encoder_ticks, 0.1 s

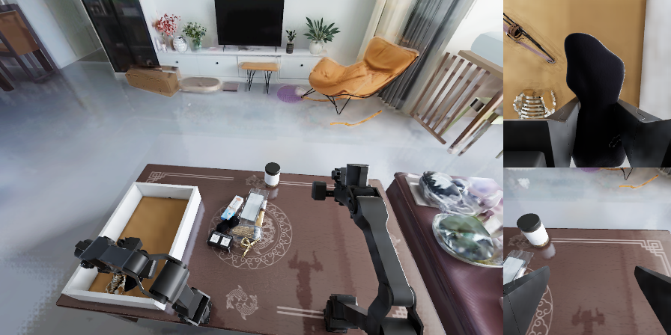R joints 0 70 74 -43 0 1, 357 -231 295, 77 0 -63, -2 -100 -2, 86. L joints 73 86 61 -62 11 76, 107 470 99, 20 0 -98, -6 -100 -1, 27. Camera -128 35 888, 70 5 -72, 5 -100 -1
2045,2846,2891,1557,2048,2062,86,2879,3027,2737,1347,2170,2913,27

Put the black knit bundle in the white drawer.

2045,2846,2891,1557,2048,2062,86,2903,3081,2674,1461,2177,2934,0
